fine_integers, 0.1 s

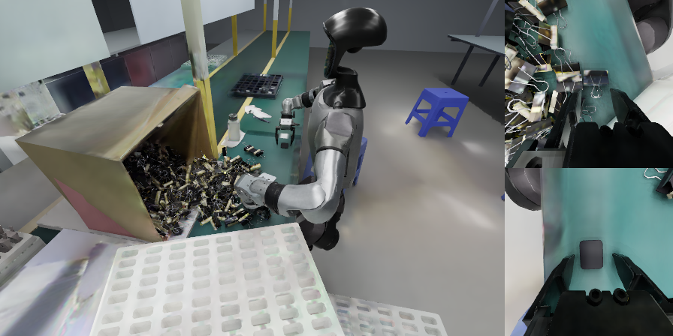R 145 -294 13, -3 42 -91, 100 4 -1, 58. L 170 173 37, -17 -35 -92, -91 40 1, 41. Camera 87 655 586, 17 -77 -61, -98 -22 0
14505,-29375,1255,-19292,-20122,-4189,5792,16999,17339,3675,15262,-23357,2873,4103

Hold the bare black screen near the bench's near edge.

14252,-29306,596,-19201,-20135,-4062,5742,17001,17333,3659,15249,-23372,2861,4036
